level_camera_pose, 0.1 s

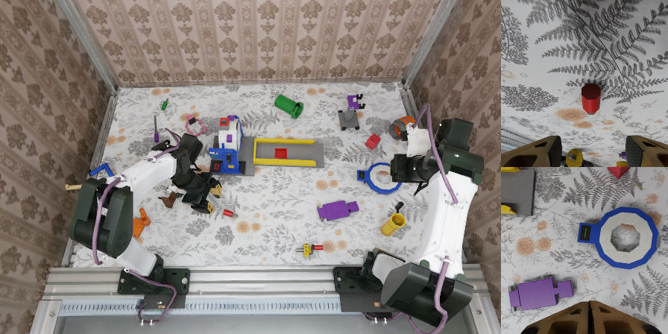R 357 729 397, -9 87 48, 99 10 0, 0. L -138 881 374, 47 87 -17, 34 0 94, 40. Camera 948, -3 87 49, 100 3 0
R589682349491587548599510500000 L466720344547587483534500594040

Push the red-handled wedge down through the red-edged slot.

L466722343546587483534500594041
